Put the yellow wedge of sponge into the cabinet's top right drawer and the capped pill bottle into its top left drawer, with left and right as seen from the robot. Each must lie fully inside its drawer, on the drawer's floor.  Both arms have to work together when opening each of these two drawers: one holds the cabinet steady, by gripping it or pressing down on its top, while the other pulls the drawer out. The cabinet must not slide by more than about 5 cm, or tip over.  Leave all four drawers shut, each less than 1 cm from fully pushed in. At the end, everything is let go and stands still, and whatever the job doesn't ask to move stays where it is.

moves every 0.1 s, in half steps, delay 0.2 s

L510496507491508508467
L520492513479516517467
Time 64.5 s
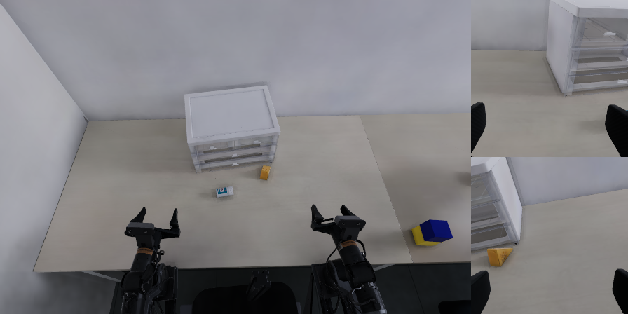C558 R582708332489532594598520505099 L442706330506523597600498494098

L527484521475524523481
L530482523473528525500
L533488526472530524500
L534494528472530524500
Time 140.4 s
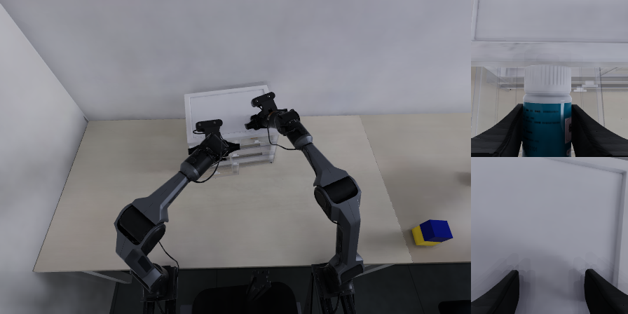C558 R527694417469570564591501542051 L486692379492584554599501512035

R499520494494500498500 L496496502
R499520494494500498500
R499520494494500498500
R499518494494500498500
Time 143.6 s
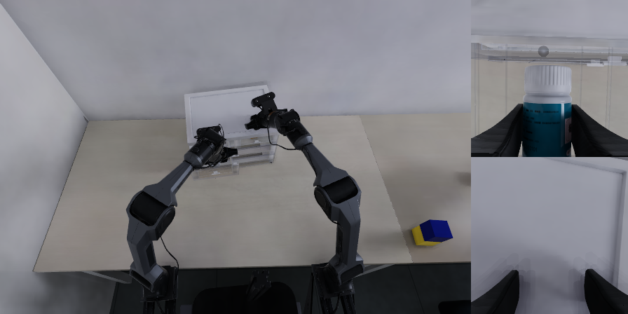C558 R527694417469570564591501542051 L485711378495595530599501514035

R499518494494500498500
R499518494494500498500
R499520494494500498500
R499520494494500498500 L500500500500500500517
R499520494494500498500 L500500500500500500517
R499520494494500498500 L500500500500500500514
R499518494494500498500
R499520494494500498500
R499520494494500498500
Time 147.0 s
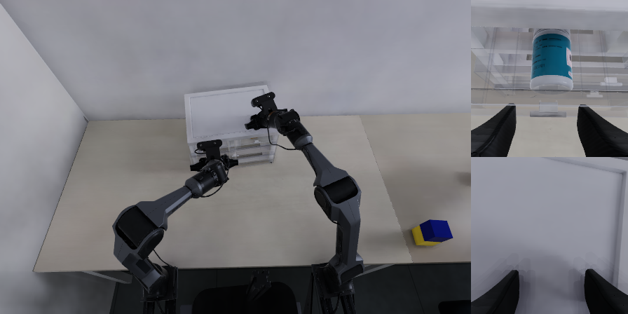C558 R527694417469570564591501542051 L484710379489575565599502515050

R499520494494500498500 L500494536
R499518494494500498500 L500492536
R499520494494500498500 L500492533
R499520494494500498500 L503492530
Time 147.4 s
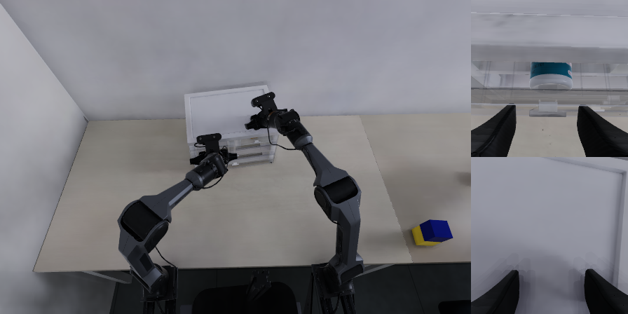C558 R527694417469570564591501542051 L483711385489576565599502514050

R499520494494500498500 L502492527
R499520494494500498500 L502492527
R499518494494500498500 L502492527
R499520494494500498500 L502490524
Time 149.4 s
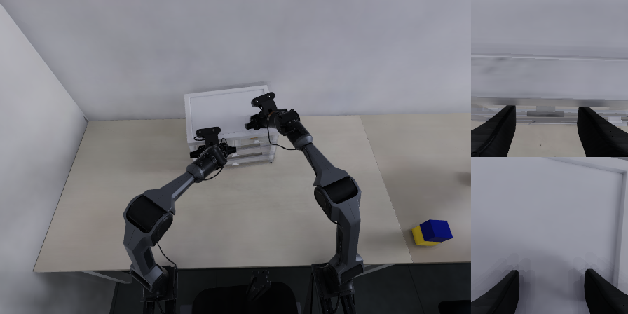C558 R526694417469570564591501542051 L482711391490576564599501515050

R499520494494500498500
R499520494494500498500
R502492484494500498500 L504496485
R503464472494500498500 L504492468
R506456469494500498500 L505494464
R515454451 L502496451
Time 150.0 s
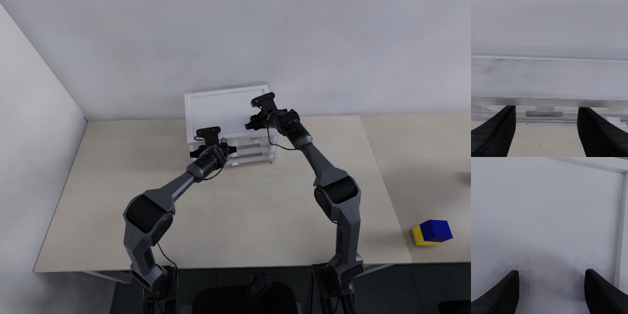C558 R526694416469571563590501543051 L483710391490575565599501514050

R523448440 L499506439494496501500
R529446439509504504500 L497510435493496502500
R530450438512504504500 L491510433492494504500
R529456436515502504500 L486508429491492506500
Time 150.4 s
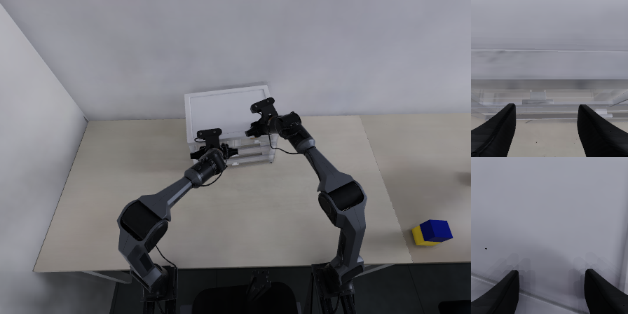C558 R527694405471577557590502544052 L485706387493572569599499511050

R531462433515502504500 L483508427491492506500
R524460463516504505500 L479512441491492506500
R520454470522504507500 L479512441491492506500
R519438469530504510500 L479512436491492506500
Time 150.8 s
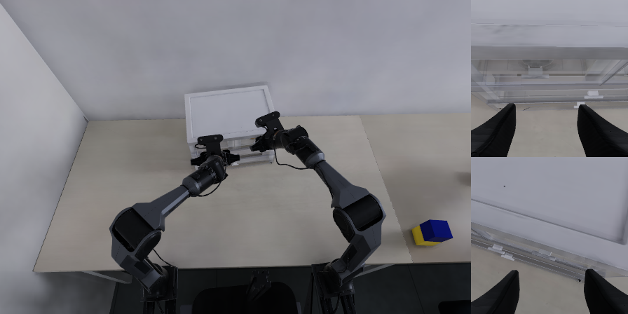C558 R531698389472581552590503544052 L486704380494572569600499510050

R518438463531504512500 L479510431491492506500
R512434481530502513500 L479512441491490506500
R509434492530502513500 L477512447491490506500
R507436498530502513500 L478514450491492506500
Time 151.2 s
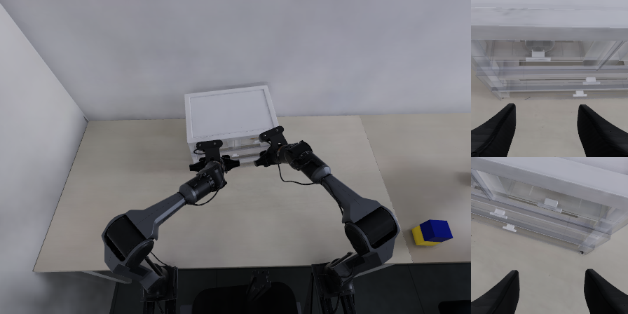C558 R534702378474582551590502543052 L486702373495572569600498509050

R505436496529502512500 L476516452491492506500
R503436502529502512500 L478516456491492506500
R501434508527502513500 L479518459491492506500
R499432514529500515500 L479518461491492506500
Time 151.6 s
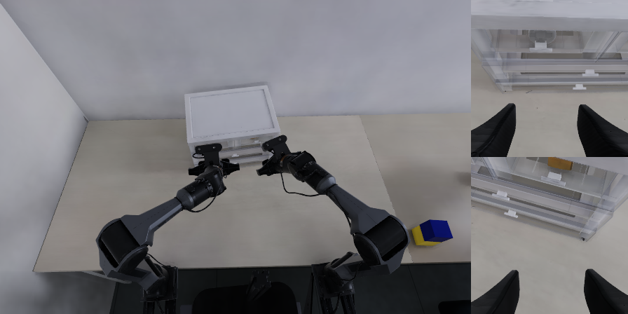C558 R536704371475582551590501543052 L486700369495572569600498510050

R498432516529500515500 L480520464490492507500
R497430518529500515500 L478520466490490507500
R497430518527500513500 L478520466490490507500
R495432519527500513500 L478520466491492506500
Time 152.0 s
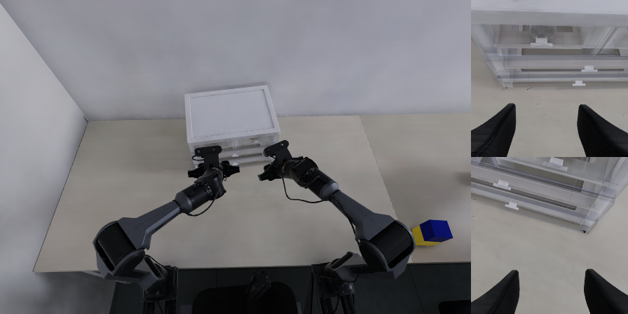C558 R537705368475582552590501543052 L486699367495572569600498509050

R493430522527500513500 L479520469491492506500
R494428528527500513500 L479522471491492506500
R491426531527500513500 L479522474491492506500
R493426532527500513500 L479524474491492506500
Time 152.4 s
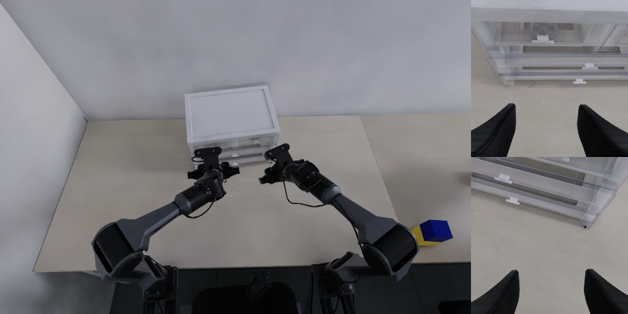C558 R538705365475582552590501543052 L486699365495572569600498510050

R493428532527500513500 L479522474491492506500
R492428534527500513500 L479524474491492506500
R493438530523500513500 L483518479492492504500
R493454522516502509500 L490512487495494504500
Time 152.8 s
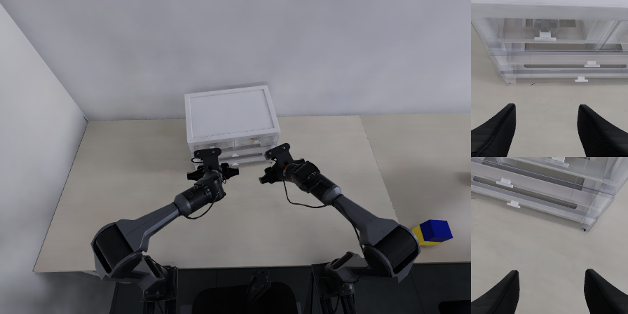C558 R538703366474580554590501543052 L485700364493573569599499510050

R499472514511502506500 L495506494
R501488508
R502498504
hold
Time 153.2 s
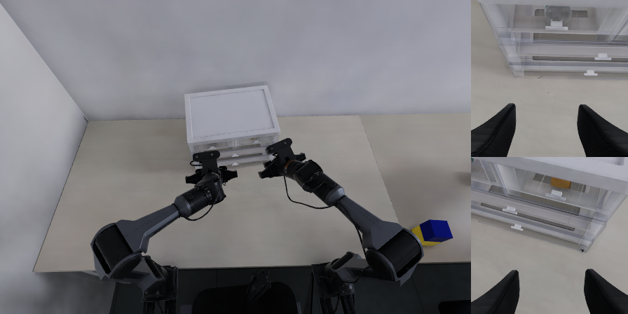C558 R536696369470573561590501543052 L483701362490574566599501513050

hold
hold
hold
hold
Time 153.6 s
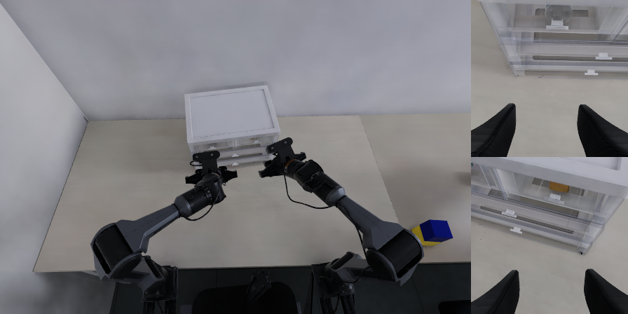C558 R536696370470573562590501543052 L483701362490574566599501514050

hold
hold
hold
hold
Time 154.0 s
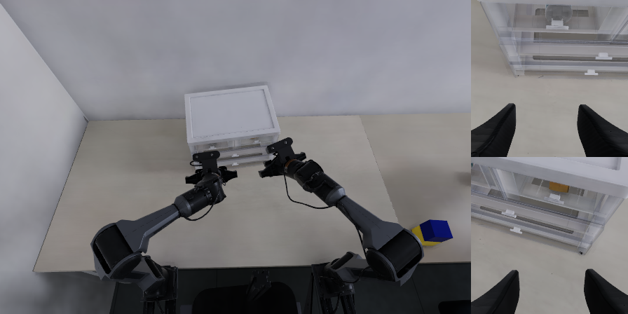C558 R536696370470573562590501543052 L483701362490574566599501514050

hold
hold
hold
hold
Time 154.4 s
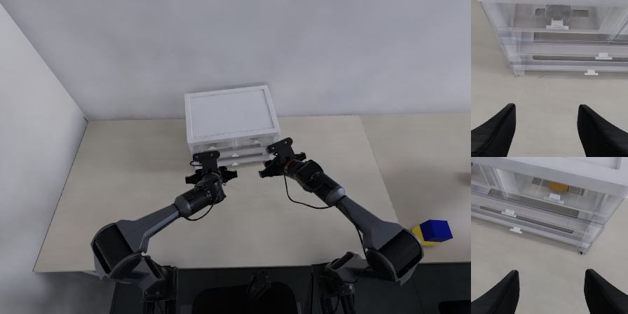C558 R536696370470573562590501543052 L483701362490574566599501514050

done
